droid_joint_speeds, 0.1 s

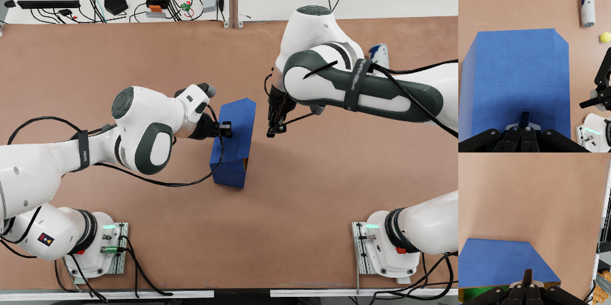R joints 22 -6 27 -120 24 107 130, 252 -93 305, -34 14 -93, -94 -4 34, 0. L joints -30 -18 -35 -146 -54 162 -14, 255 31 300, 16 -59 -79, -15 -80 58, 0. Camera -81 21 1039, 35 1 -94, 0 -100 -1

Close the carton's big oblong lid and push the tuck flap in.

[0.00, 0.04, 0.00, 0.04, -0.01, -0.01, -0.01, 1.00, -0.03, 0.06, 0.00, -0.02, -0.12, 0.08, 0.13, 1.00]
